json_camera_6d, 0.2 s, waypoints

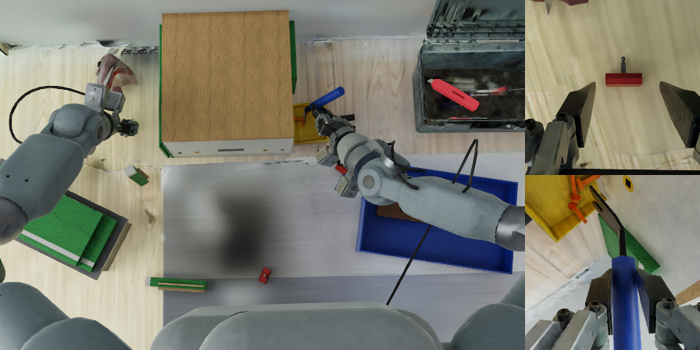R 130 -161 1251, -37 -60 71, -84 -11 -54, 20. L -346 -129 1325, 7 -12 99, 98 21 -4, 54. Camera 1330, 0 -18 -98
{"right": {"position": [0.130, -0.161, 1.251], "rotation": [-0.404, 0.792, 0.458, -0.835, -0.115, -0.538], "gripper": 0.020}, "left": {"position": [-0.346, -0.129, 1.325], "rotation": [0.208, -0.970, -0.128, 0.976, 0.214, -0.040], "gripper": 0.054}}

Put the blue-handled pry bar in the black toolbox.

{"right": {"position": [0.134, -0.161, 1.251], "rotation": [-0.406, 0.792, 0.455, -0.833, -0.116, -0.541], "gripper": 0.000}, "left": {"position": [-0.346, -0.129, 1.325], "rotation": [0.206, -0.970, -0.128, 0.976, 0.212, -0.039], "gripper": 0.055}}
